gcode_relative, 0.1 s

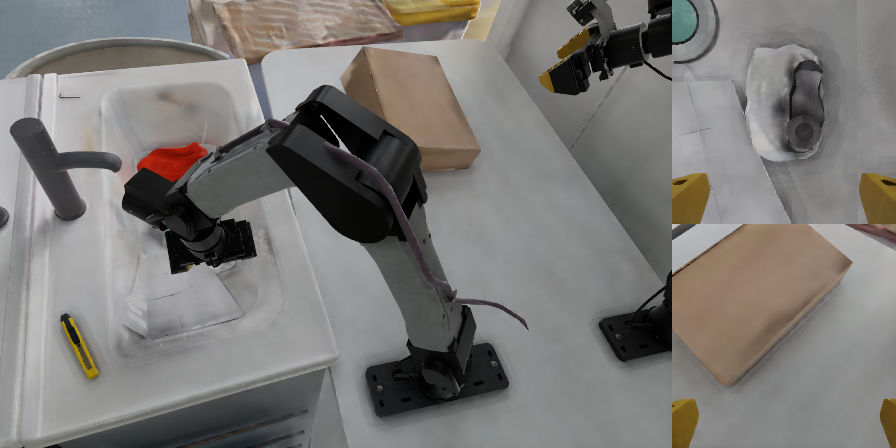R 417 -125 214, 55 51 -66, 67 -74 -2, 94. L 286 485 -22, 33 -7 -94, 3 -100 8, 78. Camera -169 448 670, 56 -21 -80, -23 -97 9

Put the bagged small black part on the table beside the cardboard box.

T1 G91 G1 X0.0 Y0.0 Z0.0 A0.0 B0.0 C0.0 S94.0
T2 G91 G1 X3.0 Y-0.9 Z-7.3 A-0.1 B0.2 C-0.3 S77.6
